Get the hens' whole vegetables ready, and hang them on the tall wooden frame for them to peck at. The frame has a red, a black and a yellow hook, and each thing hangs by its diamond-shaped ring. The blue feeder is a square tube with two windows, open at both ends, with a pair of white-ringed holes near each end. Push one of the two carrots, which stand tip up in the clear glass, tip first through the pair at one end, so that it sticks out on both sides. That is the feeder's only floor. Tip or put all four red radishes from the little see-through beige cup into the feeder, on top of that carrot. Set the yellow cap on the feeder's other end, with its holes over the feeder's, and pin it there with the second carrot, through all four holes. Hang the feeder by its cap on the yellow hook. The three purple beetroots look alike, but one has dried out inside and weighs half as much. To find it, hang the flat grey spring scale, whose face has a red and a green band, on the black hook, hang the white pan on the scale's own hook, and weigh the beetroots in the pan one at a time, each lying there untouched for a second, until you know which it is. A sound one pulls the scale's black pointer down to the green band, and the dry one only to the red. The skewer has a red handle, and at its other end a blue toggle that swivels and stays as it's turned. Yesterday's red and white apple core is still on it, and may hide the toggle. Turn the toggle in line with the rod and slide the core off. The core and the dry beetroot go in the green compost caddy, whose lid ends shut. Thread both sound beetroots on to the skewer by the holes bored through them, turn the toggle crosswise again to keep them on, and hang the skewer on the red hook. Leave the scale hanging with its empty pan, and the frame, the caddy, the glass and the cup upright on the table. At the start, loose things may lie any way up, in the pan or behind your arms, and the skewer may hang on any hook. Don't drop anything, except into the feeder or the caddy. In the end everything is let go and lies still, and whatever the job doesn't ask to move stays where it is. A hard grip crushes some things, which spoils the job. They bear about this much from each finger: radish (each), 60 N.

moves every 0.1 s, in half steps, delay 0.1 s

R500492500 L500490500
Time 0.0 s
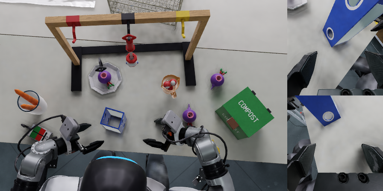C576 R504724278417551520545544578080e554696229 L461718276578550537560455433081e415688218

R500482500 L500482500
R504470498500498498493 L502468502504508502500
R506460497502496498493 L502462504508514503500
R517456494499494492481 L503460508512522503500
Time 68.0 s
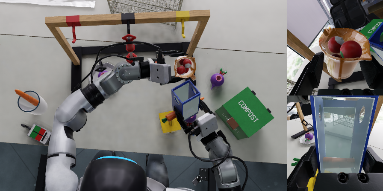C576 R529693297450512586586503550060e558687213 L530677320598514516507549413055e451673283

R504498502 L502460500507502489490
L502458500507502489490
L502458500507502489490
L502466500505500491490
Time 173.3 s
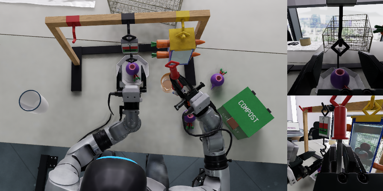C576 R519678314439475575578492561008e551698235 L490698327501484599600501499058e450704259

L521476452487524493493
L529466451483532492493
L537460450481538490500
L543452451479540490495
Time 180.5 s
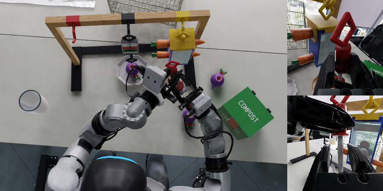C576 R520679312439476575578493562028e551698232 L523669315565515575575473440018e462690273

R536504462496508500500
R538502460492514503493
R540502462490520503493
R539504464486528505490
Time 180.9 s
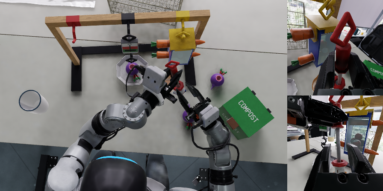C576 R526681305444478580582497557024e552697222 L523669315565515575575473440018e462690273

R537510466482532504493
R533518468482536504491
R531524473482540502494
R528534475484542500494
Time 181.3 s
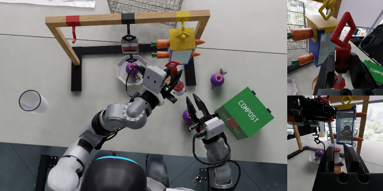C576 R532683298461486591592505540012e551695211 L523669315565515575575473440018e462690273

R524542477485544495500
R524552477489544493500
R524558477491544491500
R531560471495544490495
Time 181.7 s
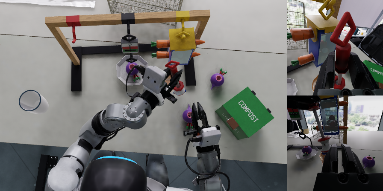C576 R538691294488493599599508513006e543696203 L523669315565515575575473440018e462690273

R537562466497542488495
R546564463499540488500
R550558461501536488500
R539546466501526492500
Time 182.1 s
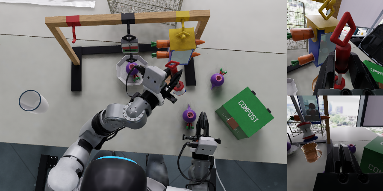C576 R545700289514493599599504486000e533698199 L523669315565515575575473440018e462690273

R540542462501524492500
R546540459503522494500
R550540457503522494500
R531530471501514494500
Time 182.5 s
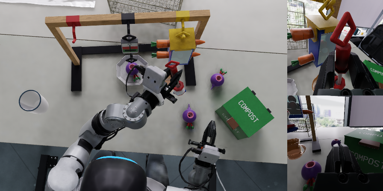C576 R554706283529489595596502471000e528698198 L523669315565515575575473440018e462690273

R526524475500512496500
R522520478500510496500
R522520478500508496500
R520518480500508498500
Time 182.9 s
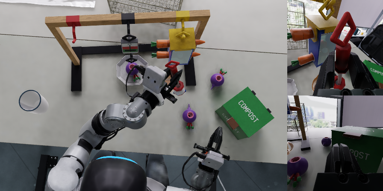C576 R560709279537485592593500463000e527699199 L523669315565515575575473440018e462690273

R516518482500506500500
R512516485
R511516485498504500500
R509514485
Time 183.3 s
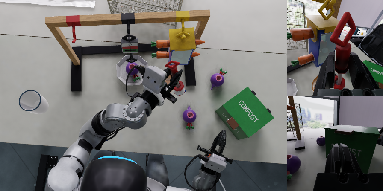C576 R563711277540484590592500460000e527700199 L523669315565515575575473440018e462690273

R511514487498504500500
R509514487498504500500
R505512489
R501510492
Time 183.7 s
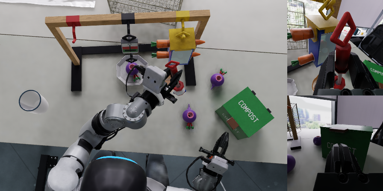C576 R565712276542483589590500457000e527700200 L523669315565515575575473440018e462690273

R497510494
R498510496
R498508496
R496508496
R496508496
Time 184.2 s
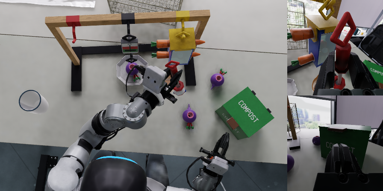C576 R565712275542483589590500457000e527700200 L523669315565515575575473440018e462690273

R496506498
R498504498
hold
hold
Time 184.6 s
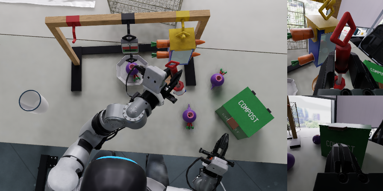C576 R565713275542484589590500457000e527700199 L523669315565515575575473440018e462690273

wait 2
R503500508
R505498514
R513494529
R518490540502498500500
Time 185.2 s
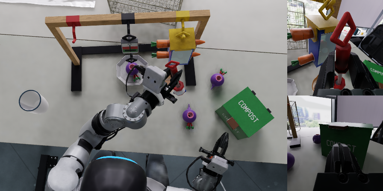C576 R565713276542485589591500458000e528700200 L523669315565515575575473440018e462690273

R520484538
R519482528
R516468514
R511448511
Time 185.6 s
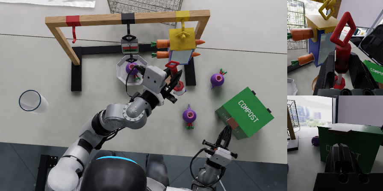C576 R568711282541485590591499459000e531701203 L523669315565515575575473440018e462690273

R515430512502500502500
R520422514
R528414521500502502500
R533414523
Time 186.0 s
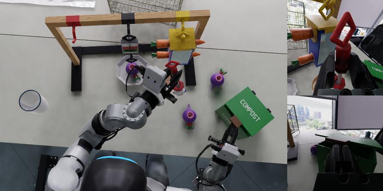C576 R570701284541486590591499459000e536698201 L523669315565515575575473440018e462690273

R543420528498502504500
R549426529
R556432534500502504500
R562440536500502502500
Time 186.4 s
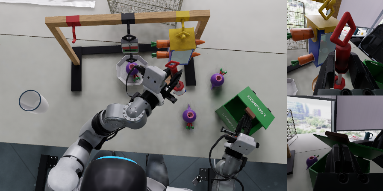C576 R577689289541489591591500459000e546694204 L523669315565515575575473440018e462690273

R564456534
R559470526498504502500
R546478517
R540480516
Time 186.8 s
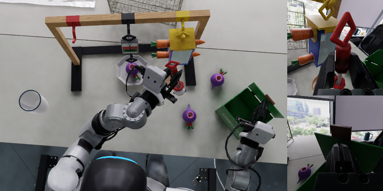C576 R586683295541492591591500459000e553692210 L523669315565515575575473440018e462690273

R536480514
R531480513
R525482509502502500500
R523482510
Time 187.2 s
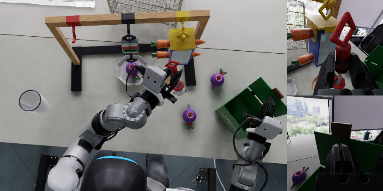C576 R590683298542493591591500458000e556691214 L523669315565515575575473440018e462690273

R517482506
R519480506
R519480506
R519480508
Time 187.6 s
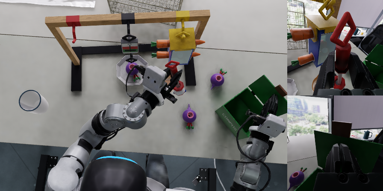C576 R593683299542494591591500458000e557690215 L523669315565515575575473440018e462690273

R515482507
R508480503
R506478501
R506476501506502497500
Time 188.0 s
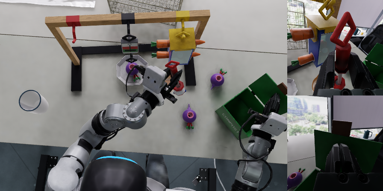C576 R594684300542495591591501458000e557690216 L523669315565515575575473440018e462690273

R506476501506502497500
R504476502506502497500
R504480500
R504486500
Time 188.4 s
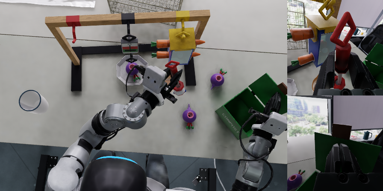C576 R594682300542493590591500458000e557690217 L523669315565515575575473440018e462690273

R500492502
hold
hold
hold
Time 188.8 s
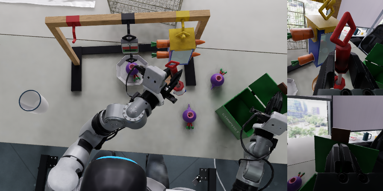C576 R595681300543492590590501457000e558690217 L523669315565515575575473440018e462690273

hold
R495502492
R492502483
R483502470500496500514
R476502462502494502506
R462498462506486503500
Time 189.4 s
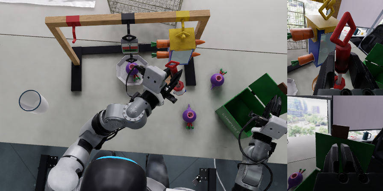C576 R593682297542493591591500458005e556690213 L523669315565515575575473440018e462690273

R452494465511478505500
R443494470513470507506
R435492477515466507506
R426494482515462507507 L490502503504500498490
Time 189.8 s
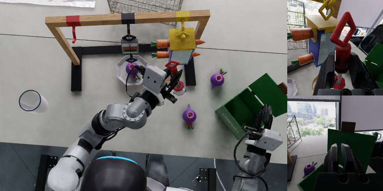C576 R584682291529490595596505471006e552690206 L523669315565515575575473440018e461690273

R418498484517458508505 L483504506508500495490
R412502489515458511506 L461506512515500488490
R411506493515458511500 L445506516518500482490
R435506497509470507500 L455500511516500484490
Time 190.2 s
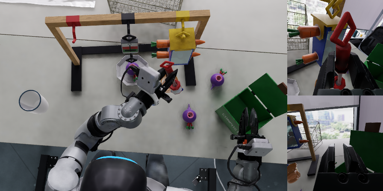C576 R570681289506481598599511496013e548691203 L518672316565510575574472439018e457693271

R441510498509474507505 L453494509516504480490
R438510500509474509505 L441496510514506476490
R434510503511472509500 L427502516514504476490
R426510508511470507500 L427492514511506471490
